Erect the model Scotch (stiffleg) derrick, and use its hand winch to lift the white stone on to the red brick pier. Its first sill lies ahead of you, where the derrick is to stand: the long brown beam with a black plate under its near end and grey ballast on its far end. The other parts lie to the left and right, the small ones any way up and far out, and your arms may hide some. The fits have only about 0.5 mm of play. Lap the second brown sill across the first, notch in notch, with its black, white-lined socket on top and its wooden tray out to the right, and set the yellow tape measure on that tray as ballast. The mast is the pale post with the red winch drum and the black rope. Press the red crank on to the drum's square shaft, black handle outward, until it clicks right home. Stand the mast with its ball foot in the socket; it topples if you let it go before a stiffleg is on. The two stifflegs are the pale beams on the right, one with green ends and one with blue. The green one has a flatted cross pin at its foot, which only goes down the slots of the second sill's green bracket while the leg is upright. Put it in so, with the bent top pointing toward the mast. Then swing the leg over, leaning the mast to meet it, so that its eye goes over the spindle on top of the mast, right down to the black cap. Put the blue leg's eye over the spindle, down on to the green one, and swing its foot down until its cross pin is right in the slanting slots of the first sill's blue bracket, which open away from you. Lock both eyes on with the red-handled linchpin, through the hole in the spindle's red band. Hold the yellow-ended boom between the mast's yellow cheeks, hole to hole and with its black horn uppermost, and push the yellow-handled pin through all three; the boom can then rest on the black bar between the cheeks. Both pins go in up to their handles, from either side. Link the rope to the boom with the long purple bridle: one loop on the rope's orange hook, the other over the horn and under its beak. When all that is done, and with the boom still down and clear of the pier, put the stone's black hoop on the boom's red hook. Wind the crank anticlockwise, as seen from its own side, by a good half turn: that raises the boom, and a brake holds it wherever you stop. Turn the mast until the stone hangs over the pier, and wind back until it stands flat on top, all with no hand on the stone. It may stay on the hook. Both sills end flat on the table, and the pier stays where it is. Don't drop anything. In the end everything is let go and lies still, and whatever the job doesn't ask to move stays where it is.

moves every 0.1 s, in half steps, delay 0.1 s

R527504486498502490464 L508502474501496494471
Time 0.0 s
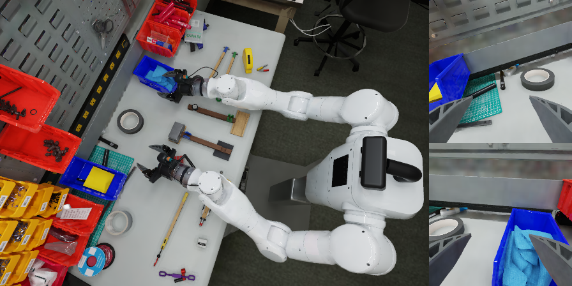C574 R443712382406526522522497597077e590715358 L433709305412525541547526584077e558716226

R553508472494502481464 L518506445503490485471
R541498474495500487479 L514504452504492489484
R542496478495502487500 L513504456504492489500
R557506473494504481500 L517508447503490485500
R561502464492504481500 L517504439503490485500
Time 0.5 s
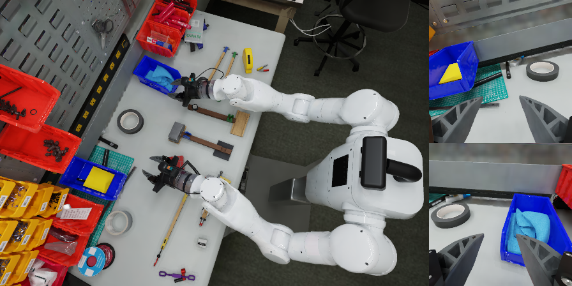C574 R455715377412541522524498597042e593717357 L437710294413534536544520588049e560717224

R538498479495502489500 L512504460502494491500
R538498479495502487500e517472566 L512502460502494491500
R557506473495504479500 L518508451501492487500
R571508461496502474500e517446593 L517504439503488487500
R555506469499500480500e513458565 L512504460502492491500e481472426
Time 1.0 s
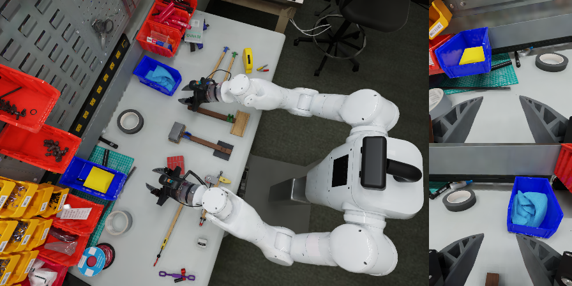C574 R467716370419555521527502596042e596714363 L441712283415543531539513591049e562718220

R555506471499500480500e505470540 L512504452498492490500e475460417
R558504468498502480500 L515502447499492488500
R560502466496502480500 L515498437497490488500
R538500477497500488500e497478521 L510498461500494492500e491470453
R538498479497502486500e498462537 L509498459498494492500
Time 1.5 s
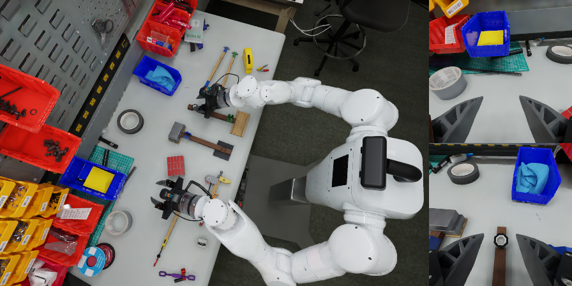C574 R481718362431570520528501596042e596707372 L445713271418552525533507594049e558710204

R555506473495504479500 L515504449499492488500
R558502466496502480500 L515500441501490487500
R539500489501502487500 L507496457501494494500
R541502482501500485500e499416539 L509498457500492492500e500476465
R557508471495502479500e497398540 L519504447503490485500e503470458
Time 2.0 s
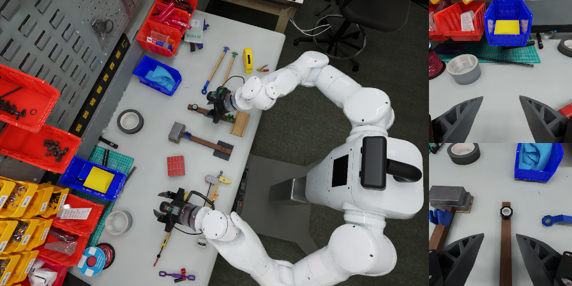C574 R494719355443581517531502595042e596688386 L449715260423560521528503596049e558705195

R562504474497502478500 L518500432501490485500
R538502485499502488500 L508496455500492492500
R532502489500502490500 L512502452502492489500
R545508480496502484500e498444509 L522508442505490485500e509454449
R548504477496502482500 L519504420500486484500e511442438
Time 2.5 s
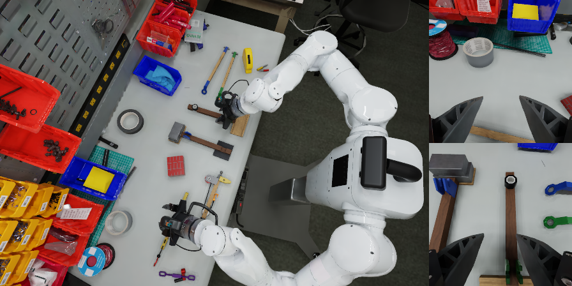C574 R506721349457589514533501594042e595671392 L454716248430569518521496598049e559699187

R528502489498502490500 L509500449498492490500
R516500496501500496500 L508498453500492492500
R519504494499500494500e500470502 L520506442503490485500e513446456
R521502491498502492500e498466502 L519506422500486484500e517430447
R514502497 L512502444497490488500
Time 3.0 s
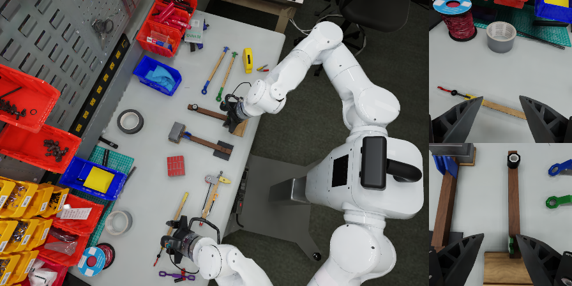C574 R513722345465593512534501594042e595662393 L458717233438577513511492599049e562688176

L513502448499490488500
L519504440503490485500e518448469
Re502470502 L519502422502486483500e523438464
Re502464502 L512500444500490490500
R501500506 L513502448500492490500
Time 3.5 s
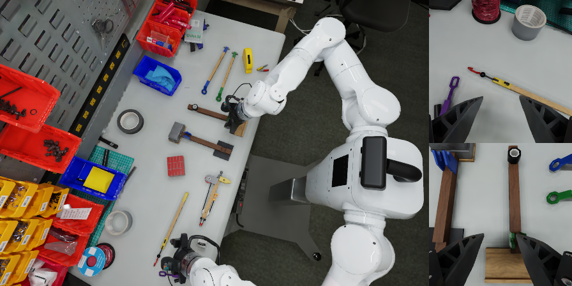C574 R514722345466593512534500594042e595658393 L463718219448585509501490599049e566676169

L521508440502490483500
L519506422502486481500
Re504468499 L511500450502490489500e510468490
Re504464499 L513500450502490489500e510468490
R499500504 L518504445501490485500
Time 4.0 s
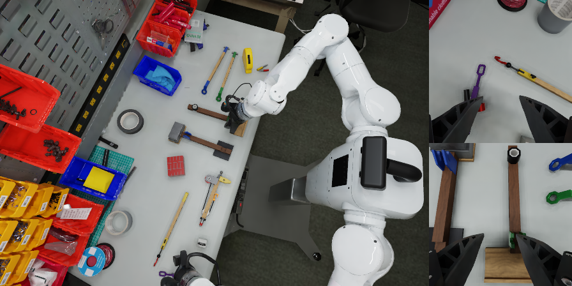C574 R515722345466593512534500594042e595654393 L468720206458591508492488599049e569669166

L515502439501490487500
L513502456502492489500
L509500467500494492500
Re503470497 L505500478501496494500e502484498
Re503470497 L505502478501496496500e503478495
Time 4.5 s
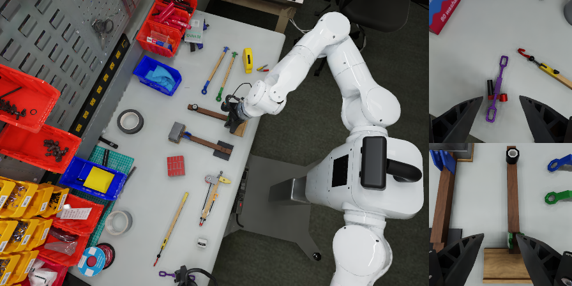C574 R514722345466593512534500594042e595652393 L471721195467594506484488598049e570666165

R501498506 L505498476501496496500
L506498480
L505498485501498496500
L504498481
Re503476497 L502496483501498496500
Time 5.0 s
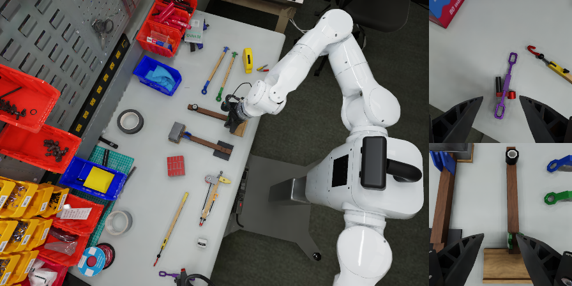C574 R514722345466593513534500594042e595649392 L473722191471595506481488597049e570661164

Re502474498 L502496481
L500496490
L498496492
L497496497
L499496496e500508500
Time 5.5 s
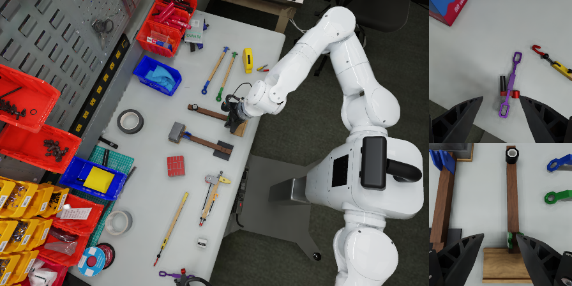C574 R515722345466593513534500594042e596647392 L474722189472596506480488597049e571658164

L499496496e500510500
Le500512500
L501500496e500512500
Le500512500
Le500512500
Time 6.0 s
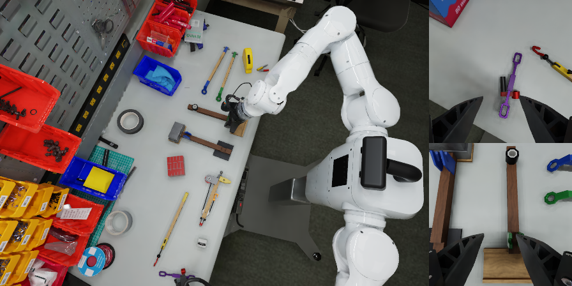C574 R515722345466593513534500594042e596646392 L473721189472596506480488597049e571657164

Le500512500
Le500512500
R491514516 L503516512502498498500
R481530533500498498500 L505534523
R488524529 L505528521
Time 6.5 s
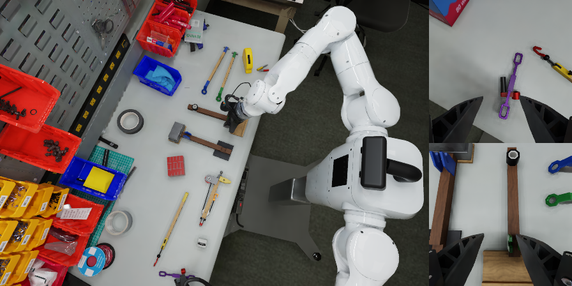C574 R513723346466593512533500594042e596647392 L473723189472596506478488597049e571657164

R491522525 L507528521500500498500
R487524523 L503530522
R490526527 L505532523499500496500
R490520521502500500500 L504526520
R493514516 L504518516
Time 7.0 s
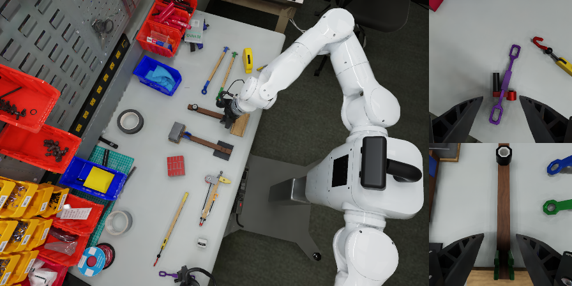C574 R510729352466593512533500594042e596649393 L474729194473596505477488597049e570658164

R496514509 L502518508
R495514507e498494498 L499518506
R497514505e495494497 L499518506
R495510507 L499516504
R495512505 L501516504
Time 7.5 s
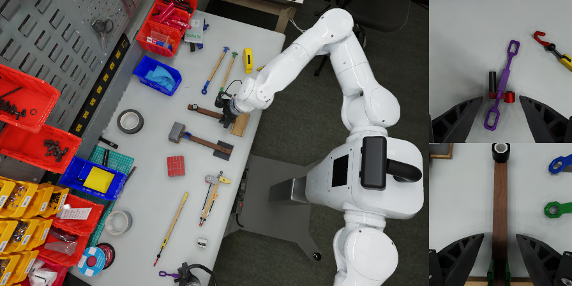C574 R509732354467593512533499594042e596649392 L474733195473596505477488597049e569658165

R495514505 L501516504
R497510505500500498466 L501512504502500500479
R498504502500500500466 L501506504502500500479
R500502502500500500481 L500504502500500500489
R500502502500500500490 L502504502500500498490
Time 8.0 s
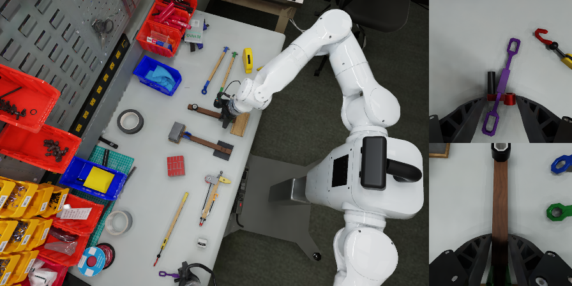C574 R508734354467593512533499594019e595649392 L473735195473596506477488597040e569659165

R500502502500500500490 L502504502500500498490
R500502502500500500490 L502504502
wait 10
R500480502 L502502508
R500460502 L503502512
R500440498500484502490 L502502520
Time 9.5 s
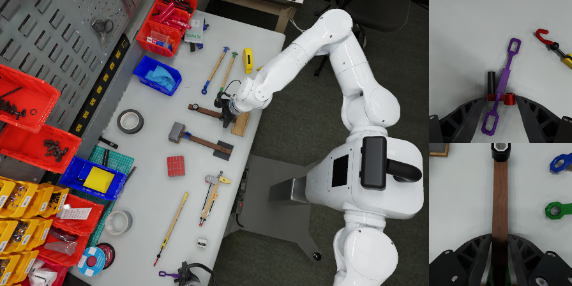C574 R509732354468594512533499594020e596649393 L473735195473596505476488596040e568659165

R502432491500470502490 L504502526
R506448490500466502490 L504502526
R506464488499464504490 L502502520
R508478492498464502490 L502502518
R508482492500464502490 L504502518
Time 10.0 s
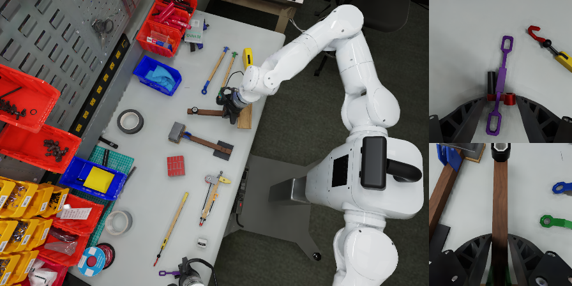C574 R511722352465594502505499600020e603647394 L474735199473596505476488596040e568659165

R508486490500464502490 L504502516
R510488490498462502490 L504502516
R510490492498464500490 L504500516
R515494501502466500490 L504500516
R515498505504466499490 L501498514
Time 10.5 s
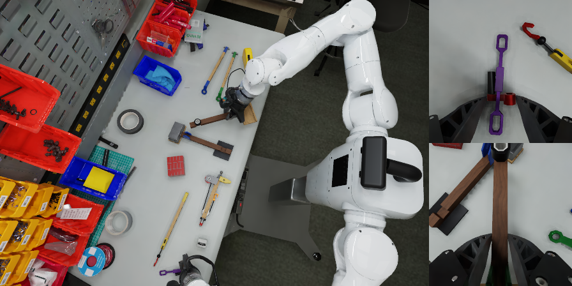C574 R513719348465593489470500595020e609642395 L474735201473596505477488596040e567659166

R514498499502466500490e509474494 L501498512
R511498495500464500490 L501496512
R511496493500464500490 L501496512
R511500493500466500490 L498488511500496502490
R509502494500466500490e495466487 L498480509500492502490
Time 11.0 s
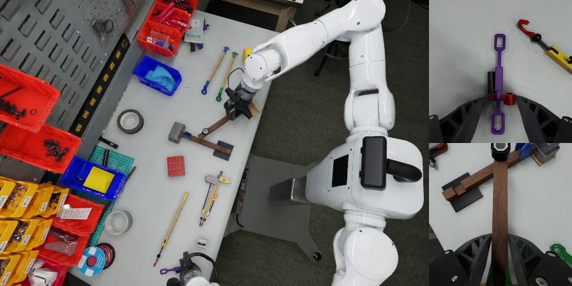C574 R517719346471593479439499579020e611635393 L475735203474596505476488596040e566659166

R509504494500464500490e490462484 L495474507500492500490
R510504500502464502490 L494472508500492502490
R510506498500468500490 L494474510500488502490
R507506496500470500490 L496476509500484502490
R506512499500474500490 L494480510500476502490
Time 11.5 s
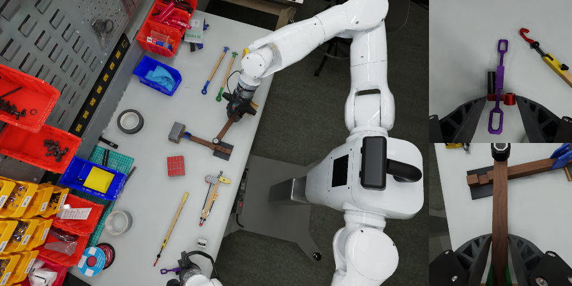C574 R520720344480593470417500555020e608630391 L475730204474596502466489593040e565658166

R506516499500478500490 L494484510500468502490
R506518499500480500490 L494486512500464502490
R505518497500480500490 L494486512500464500490
R502516500500488500490 L492488512500466500490
R498512500 L492490512500466502490
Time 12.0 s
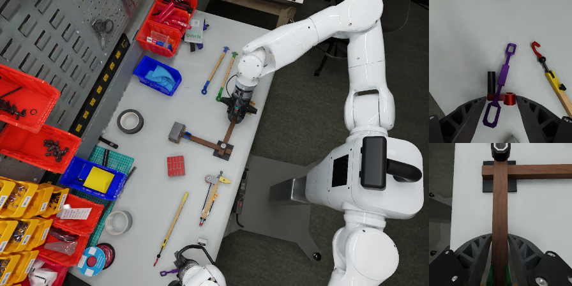C574 R522725343486593466407500538020e604630389 L474727204474596493438490578040e562658169

R498508500 L494492512500464502490
R496508501 L494494510500464500490
R498508500 L494494508498466500490
R498508500 L494494508498464502490
R498504500 L494498510500464502490e476486520
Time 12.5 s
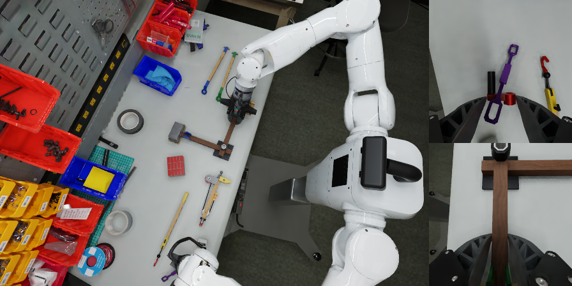C574 R522727343487593466407500537020e603630389 L473726206478596484416490553040e555658173

L494502508500464500490e474478522
L493500506498464500490
L495500507498464500490
L495502505498464500490
L495502503498464500490
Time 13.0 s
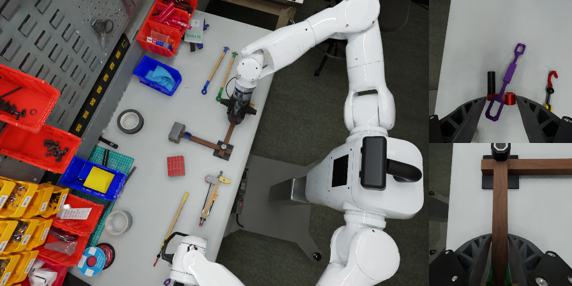C574 R522727343487593466407500537020e603630389 L472728207485596476403490521040e549654179

L495506505498464500490
L495508505498464500490
L495510505498466500490
L495510505498466500490
L497512505500478500490
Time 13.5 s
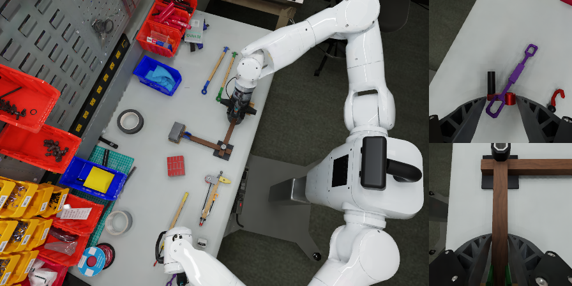C574 R522728343486593466407500537020e603630390 L471731208494596472401490488040e543650186

L497512503500490500490
L498514502500492500490
L501512504
L501512504
L499514504
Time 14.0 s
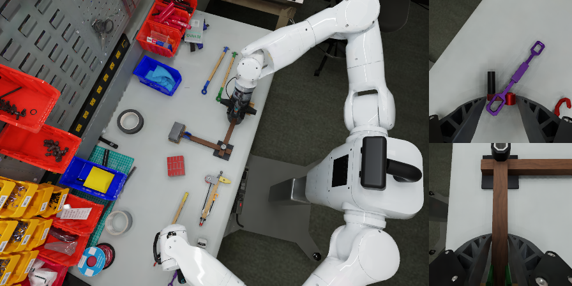C574 R522728343486593466407500537020e603630390 L471734208496596471403490479040e541650189

L499508504
L499502504e500512498
L501502504e500512498
L503502503
hold
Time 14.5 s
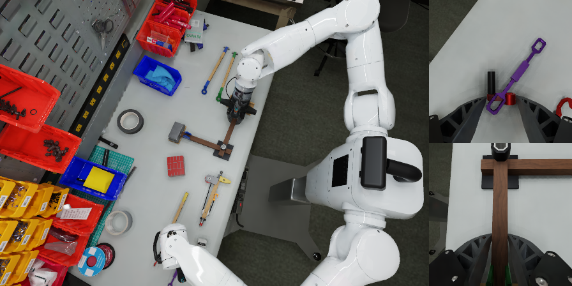C574 R522728343486593466407500537019e603630390 L471735208496596471403489479040e541652189

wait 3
R500502498500498502490
R499504494
R501504496
R502506498
R500508500
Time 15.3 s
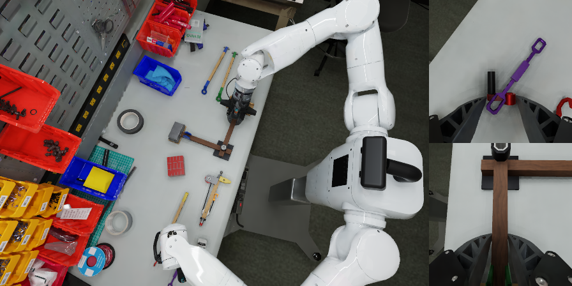C574 R522728343486593467407499536019e603631390 L471735208496596471403489479040e541652189

R500510500
R500510500
R500510500
R500510500
R500510500
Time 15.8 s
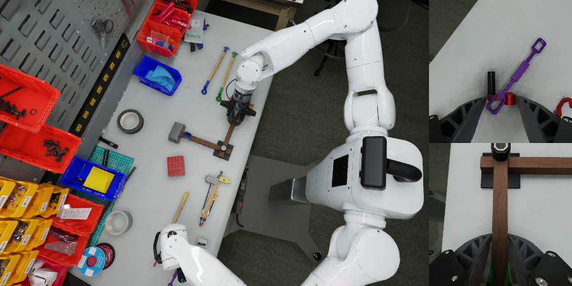C574 R522730342486593466407499536020e603631390 L471735208496596471403489479040e541652189

R500508500
R500508502
R500506502
R501506504
R501508504
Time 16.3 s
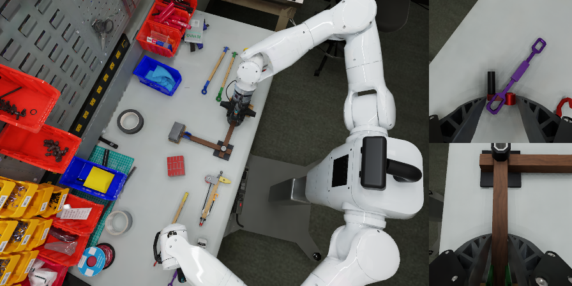C574 R522731342486593466407499536020e602632390 L471735208496596471403489479040e541652189

R501510504
R501510504
R502510502
R500510502
R500510502
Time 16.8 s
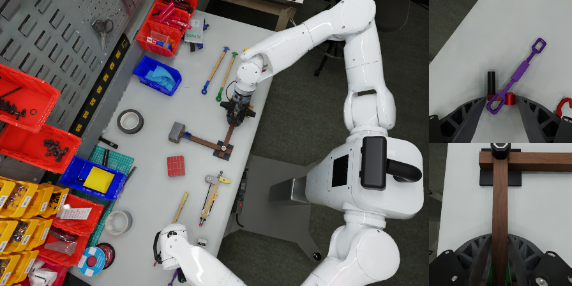C574 R522732342486593466407499536020e602632390 L471735208496596471403489479040e541652189

R500508502
R500500500
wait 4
R502496502504500499490
R502490502507500496490
R500492500505500497490
R500498500
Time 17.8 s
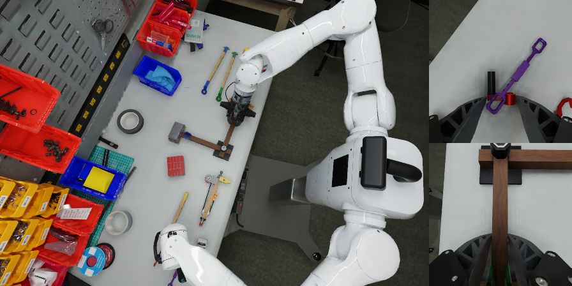C574 R522732342487594469407499536020e601631389 L471735208496596471403490479040e541652189

R500504502
R500506502
R500506502
R500506502
R500506502
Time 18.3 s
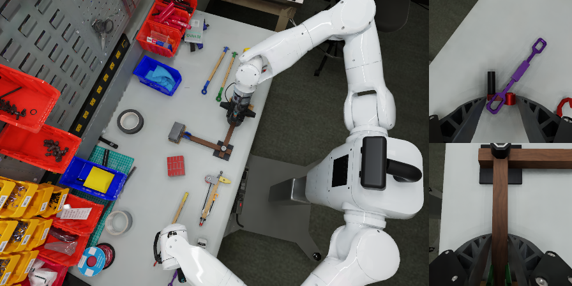C574 R522732342487594470407499536020e600630389 L471735208496596471403490479040e541652189

R500506502
R500506500
R500508500
R500508502
R500504502
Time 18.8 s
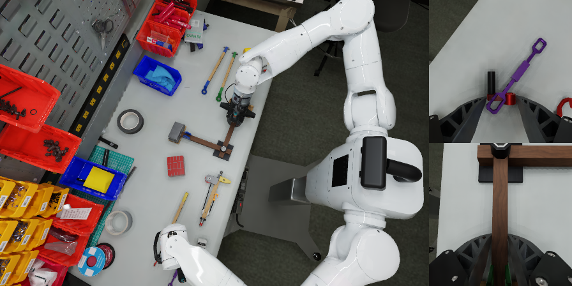C574 R522733342487594470407499537020e600631389 L471735208496596471403490479040e541652189

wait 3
L500504502
L500508502
L500500500
hold
L500498500
hold
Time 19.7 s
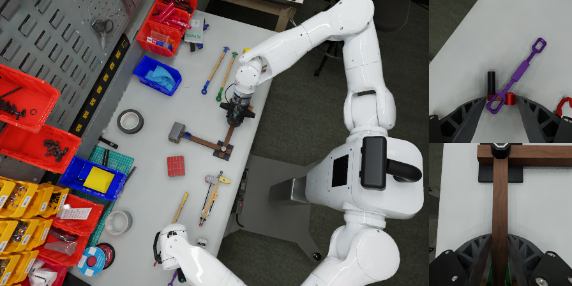C574 R522733342487594469407499536019e600631389 L471735208496596471403490478040e541652189

L498496498
L498494498
L496494499
L494494499
L494494501
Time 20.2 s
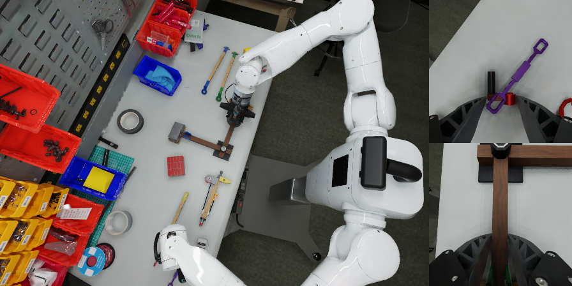C574 R522733342487594469407499536020e600631389 L472735208497596471403491478040e541652189

L494494501
R500502500500500500521 L494494501500500502514
R500502500500500500521 L494496499500500502510
R500498498500500500514 L496496499500500502505
R497496497 L496496501
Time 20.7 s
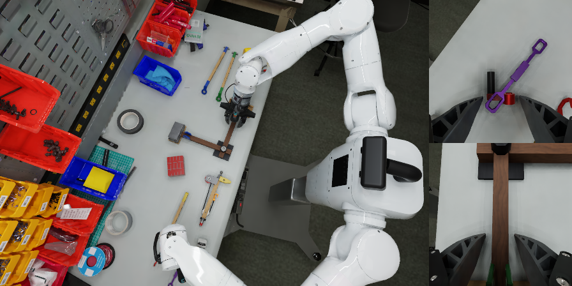C574 R522734343488595470407499536039e600631389 L471734208497596471403490478049e541651189

R499496496 L498498500
R499498496
R499498496
R500482502 L500488502500510502500
R504466507 L501474506502520502500
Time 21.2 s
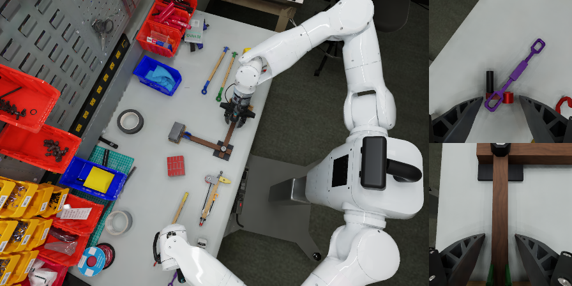C574 R522733343488594470407499536039e600631389 L471734208496596472403490480049e542651188

R502464510 L498476502503528503500
R502470510 L500486498503534505500
R505474511 L502494498505536503500
R505474511 L502494498505536503500
R503476514502500500520 L502494500503536505500e531520464
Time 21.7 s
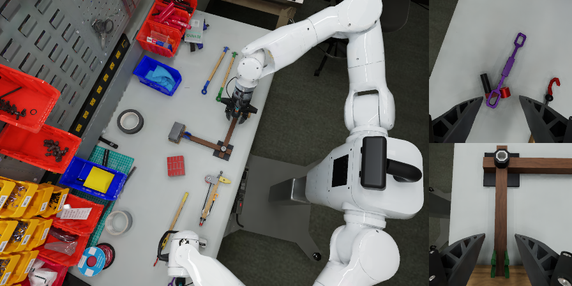C574 R523725344487594470407499536039e604629389 L471730209486596477401487508049e547651181

R503476514502500500520 L503496497503538503500e533522466
R505480523504498499511 L508502498502538502500
R509486531506496501500 L505500495501536504500
R508490535506496501500e516504507 L503498497501536504500
R509490533506494499500 L503498495499536504500
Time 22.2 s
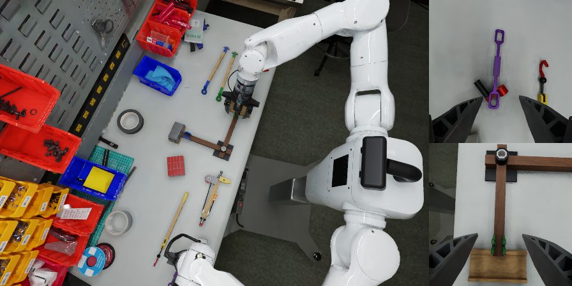C574 R525720350488596473406498534060e607627389 L471728209475596486411483541049e555654173

R507486531504494499500 L503498495499536504500
R508486533506494501500 L503498495499536504500
R511490541508494500500 L503496493497536505500
R514492544508492498500 L503496495497536505500
R513492546510492498500 L503496495497536505500
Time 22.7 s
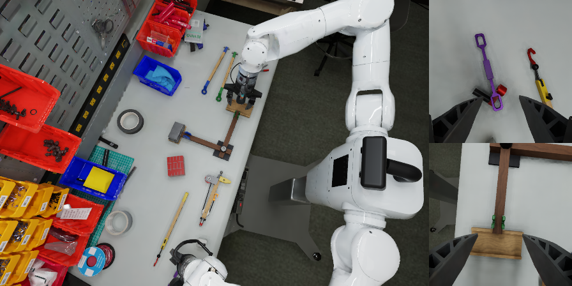C574 R527717358490597478404497527060e610627389 L471728208468595495431480570049e562654168

R511492549510494498500 L503498493497536505500
R513492546510492500500 L503498493497536505500
R513494548510492500500 L503498495497536505500
R514494546508492498500 L503498495495536505500
R513492548508492498500 L503500493495534505500
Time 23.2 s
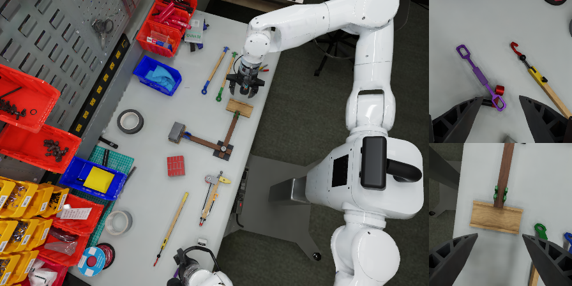C574 R530715370493599486402495519060e612626389 L471726208463593504460480589049e569655165

R513492548510492498500 L505500495495534505500
R513494548510492498500 L505500493495536505500
R514494546510492500500 L505500493497536505500
R514492546510492500500e510482492 L504500491497534505500
R514492544508492498500e506478488 L502500491495534505500
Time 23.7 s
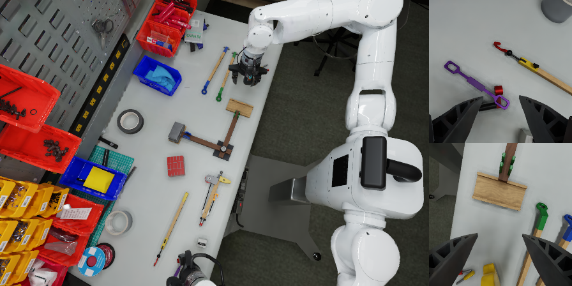C574 R533713382494600495401495511060e615625389 L471725207460591514494482598049e573656163

R513492548510494498500 L503500493495534505500
R515494548510494498500 L505500493495534505500
R514494544510492498500 L505500493495534507500
R514494546508492498500 L505498493497536505500
R514494546508492498500e505480487 L503494493497536503500
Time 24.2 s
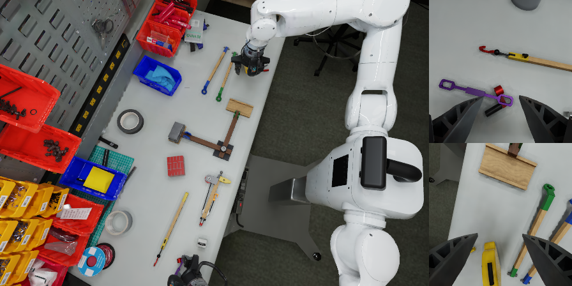C574 R536711393496600503400496502060e616622388 L472726207460588524528487595049e576655162

R515492548510492500500e505474485 L498486492495536507500
R516492552512492499500 L495486495496534511500
R516494552510492498500 L501496494498534509500
R515492550510492498500 L502500491497534507500
R515492548510494498500e504484489 L500498492498534509500
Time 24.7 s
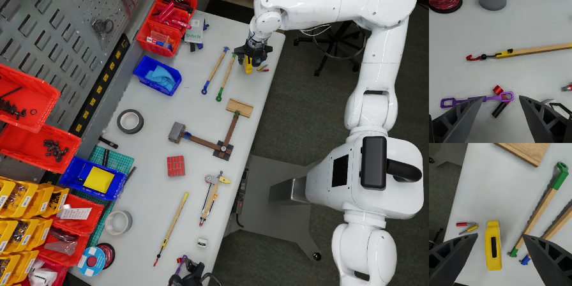C574 R539709405496599511400497494060e618619386 L472724206463586534559493580049e576654162

R513494540508494498500e501480485 L501498494498532509500
R510496526506496499500 L501500494497520505500
R509498523 L499500496499522506500
R507498521504496499500 L502500498500530508500
R506498517e498486490 L502506491499518504500
